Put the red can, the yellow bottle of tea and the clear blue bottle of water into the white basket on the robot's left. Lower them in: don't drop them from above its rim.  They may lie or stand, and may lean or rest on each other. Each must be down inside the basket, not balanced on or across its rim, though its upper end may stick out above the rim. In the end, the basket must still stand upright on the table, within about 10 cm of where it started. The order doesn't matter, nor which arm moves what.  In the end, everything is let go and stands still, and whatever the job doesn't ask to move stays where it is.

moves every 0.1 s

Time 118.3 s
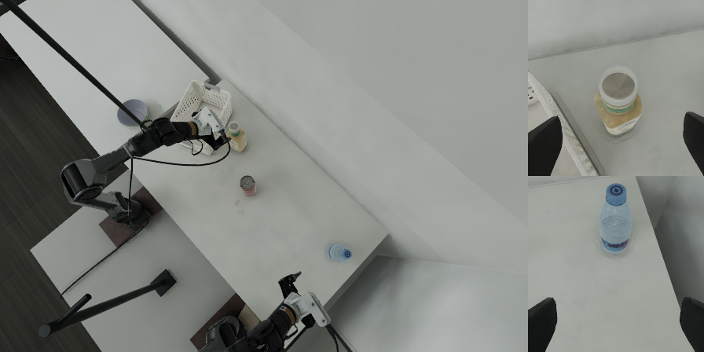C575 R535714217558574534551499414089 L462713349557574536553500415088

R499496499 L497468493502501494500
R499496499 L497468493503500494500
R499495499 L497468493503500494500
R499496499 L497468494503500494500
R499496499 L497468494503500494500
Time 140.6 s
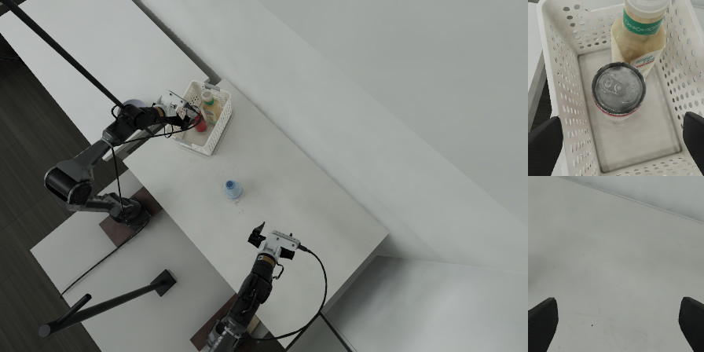C575 R512718262531568567591499459087 L423722369535582546581499441088

R500505503 L510495478501508499500
R500505503 L518494459501515499500
R500505503 L526495444500521499500
R500504503 L530495434500524499500
R500504503 L531495430500526499500
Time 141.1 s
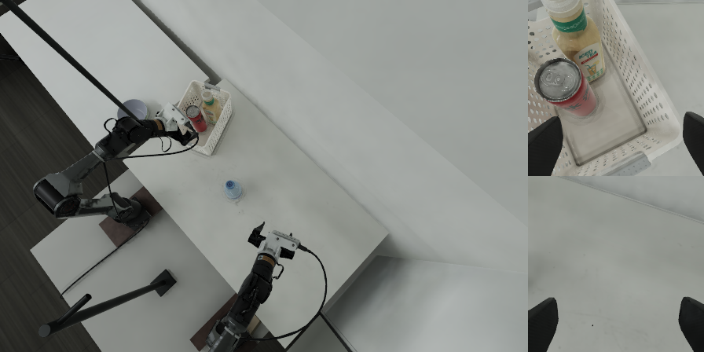C575 R512718262531568567591499459087 L431716351548579539565499424088

R500504502 L531495429500526499500
R500504502 L531496429499526499500
R500504502 L532498429499526499500
R500504502 L532499429499526499500
R500504502 L535507431499521500500
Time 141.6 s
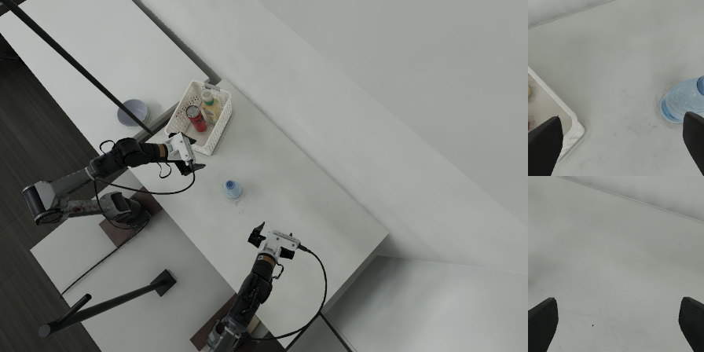C575 R512718262531568567591499459087 L443711326561576523535500406088

R500504502 L538514433498516501500
R500503502 L537521446498511502500
R500502501 L536526459498508502500
L530525474499505501500
L524521482499503500500
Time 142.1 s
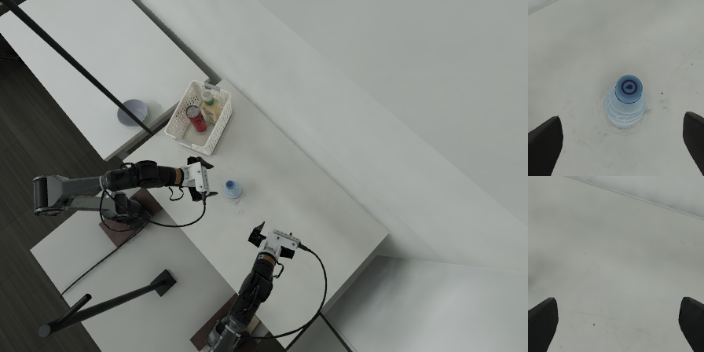C575 R512719262530569566591500459087 L457716303563577510516499401088

L515515491
L508512496
L505511498
L504510499
L504510499
L504510499
L504510499
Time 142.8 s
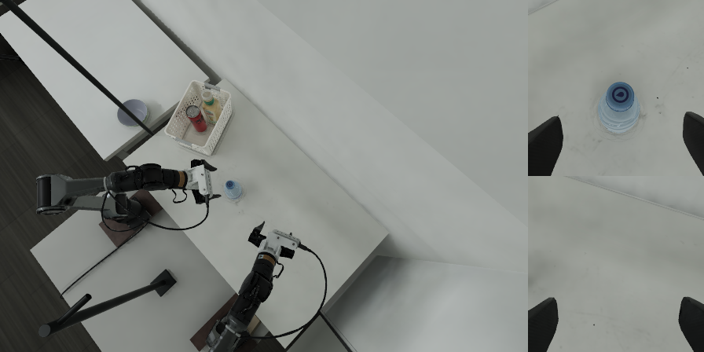C575 R512719262530569566591500459087 L459717302564576509516499401088

L504510499
L503508499
L501505500
L500502500
hold
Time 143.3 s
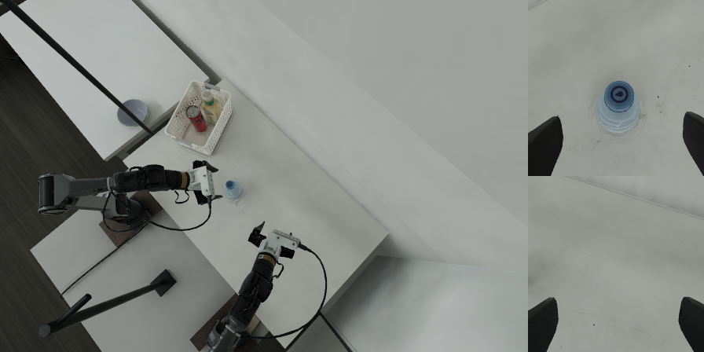C575 R512719262530569566591500459087 L460720301563577509516499401088

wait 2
L508509502500500500493
L515518503501500500493
L521526504501500500487
L523529504500500500490
L521524504500500500491
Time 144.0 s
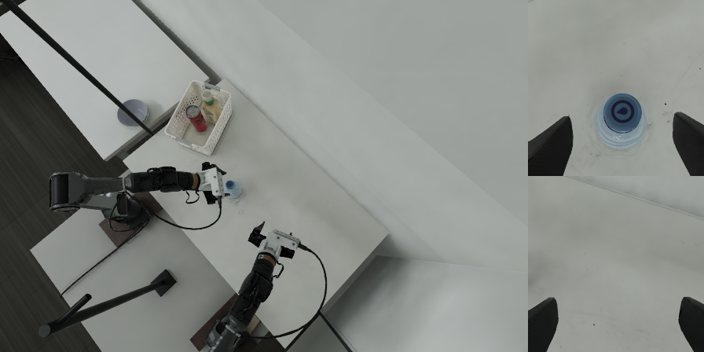C575 R512719262530569566591500459087 L466729303562578510516499401071

L517518503500501499495
L512511502500501499495
L510505501
L505501501500500498460
L503497500501500498460
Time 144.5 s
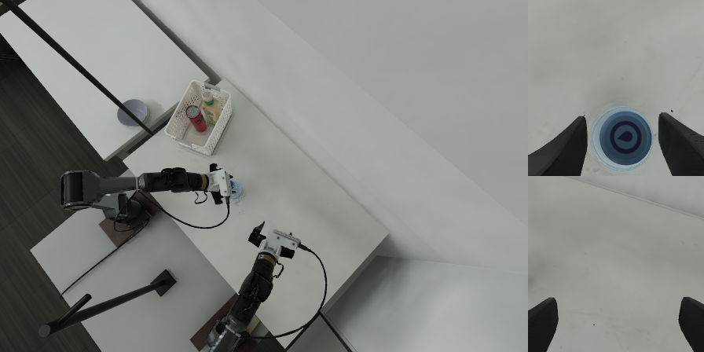C575 R512719262530569566591500459087 L470735304562578509516499401044

L502494500500500498460
L500495500500500499463
L500495500500500499464
L500494500500500499464
L500494500
L504478501501500496490
L507461502501500493490
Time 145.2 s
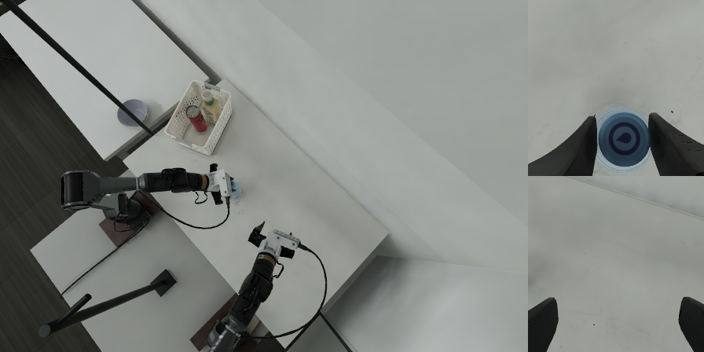C575 R512719262530569566591500459087 L470735303561578509515500401036

L505435507502499491490
L504409512503498488490
L499393517503496487490
L492388522503494488490
L482396529502493490490
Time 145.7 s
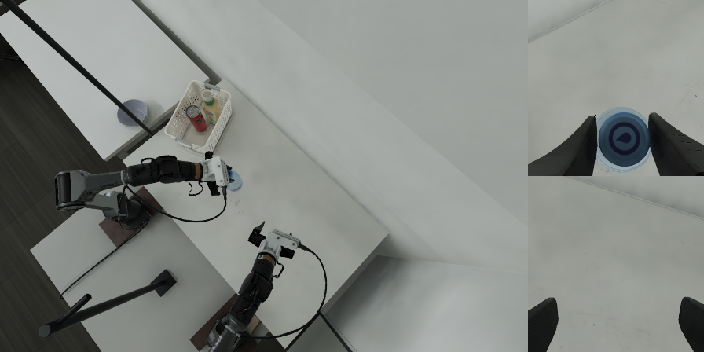C575 R512719262530569566591500459087 L471709308565575512519500402036

L474405535502492492490
L465420546503488493490
L459432553503484493490
L454450561503479493490
L451462565503475494490
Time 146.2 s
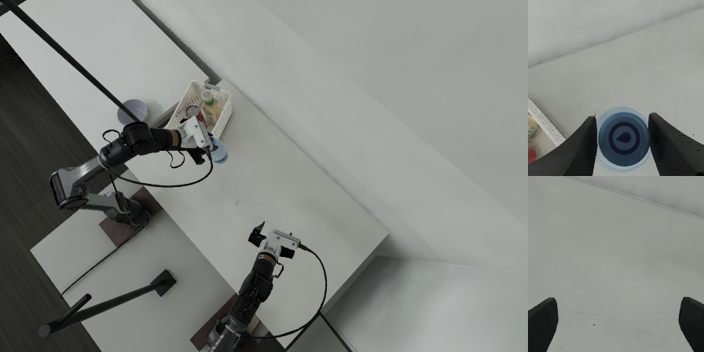C575 R512719262530569566591500459087 L458689331560575526540500409036

L449470566503473493490
L449472567504472493490
L452486563505476493490
L456499559506480494490
L472524541506488495490
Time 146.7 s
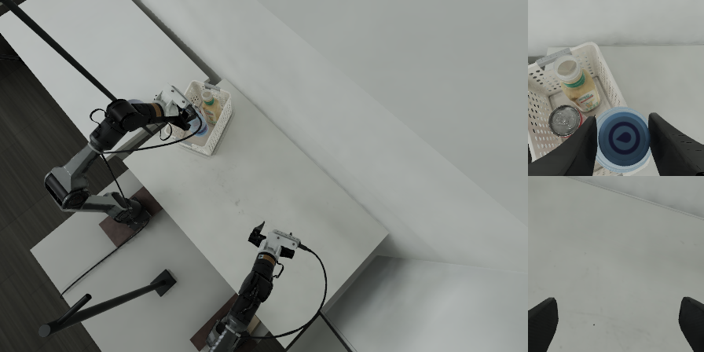C575 R512719262530569566591500459087 L438694357547576545570500428036

L487541525506495495490
L499548511506499495490
L504547506505500494490
L505531506507500493490
L506518506507501493490
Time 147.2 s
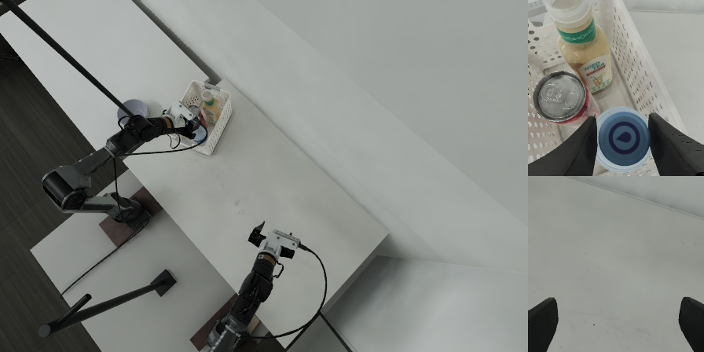C575 R512719262530569566591500459087 L434723359544578545572500431036

L508510507508501493490
L508509507507501494490
L506508506505500495490
L504508503504500496490
L502505500502501498490
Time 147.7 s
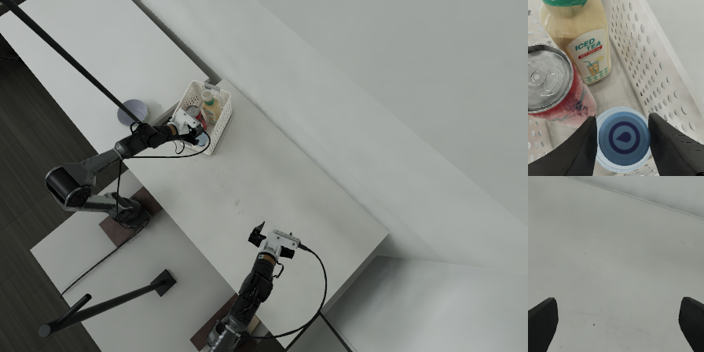C575 R512719262530569566591500459087 L433734359544578545572499431036

L501502498500501500490
L500502498499501501516
L500501498499500500516
L500501498499500500513
hold
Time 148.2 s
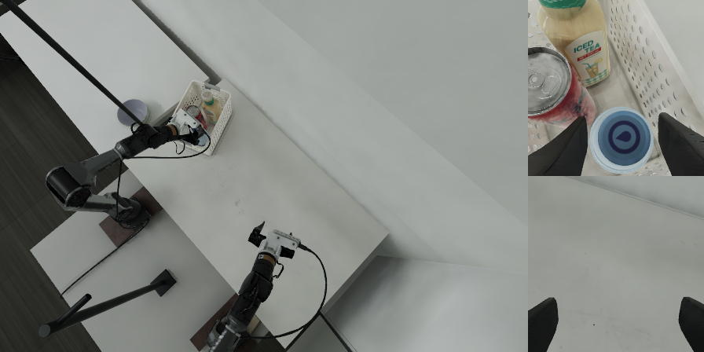C575 R512719262530569566591500459087 L434734359545577546572500430051

hold
L499500498
hold
L495490494499501500520
L491481489500501500520
L484466482500500500527
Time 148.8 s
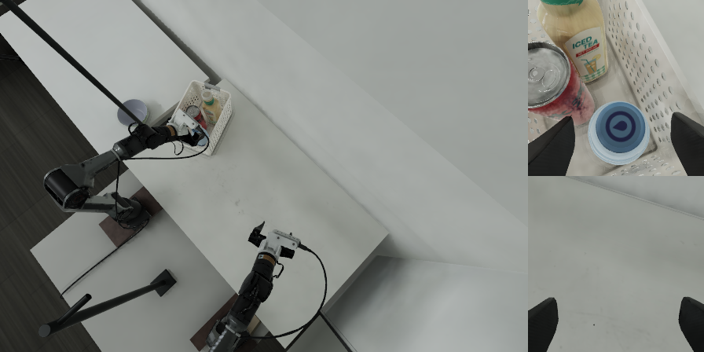C575 R512719262530569566591500459087 L433732357545577545571499430074

L479455478500500500519
L480457480500500500509
L483461484
L489476491
L493487496
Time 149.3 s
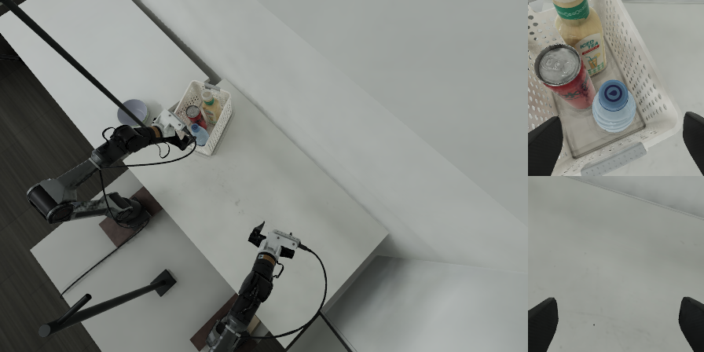C575 R512719262530569566591500459087 L428719350546577544570499429088

L496494500
L497495501
L497495502
L497495502
L498495501
L498495501
L498495501
L498495501
L498495501
L498495501
L498495501
L498495501
L498496501
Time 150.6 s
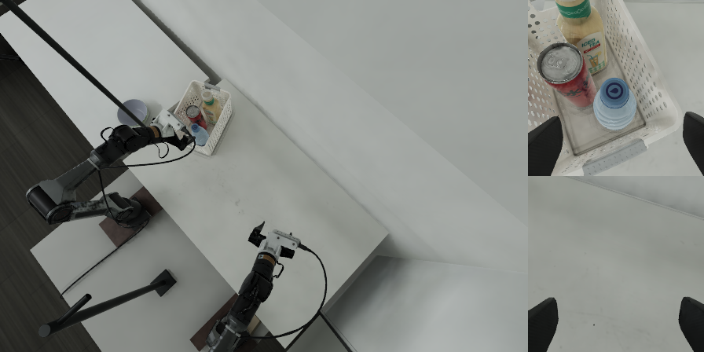C575 R512719262530569566591500459087 L427718350545577544571499429088

L499497501
L499498501
hold
hold
hold
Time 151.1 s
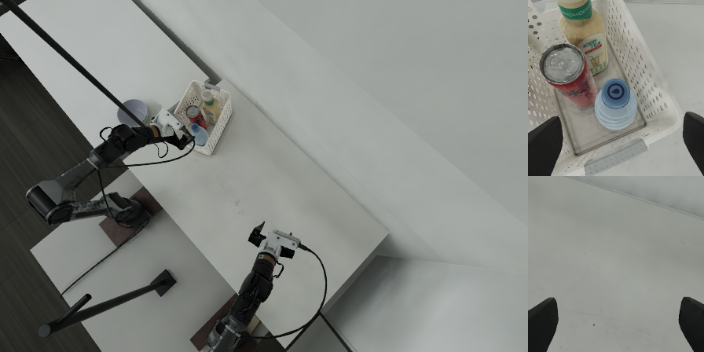C575 R512719262530569566591500459087 L427717350545577545571499430088

hold
hold
hold
hold
hold
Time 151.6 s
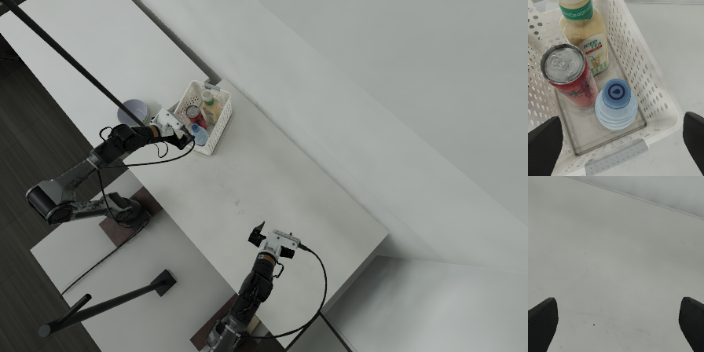C575 R512719262530569566591500459087 L427717350545577545571499430088

done
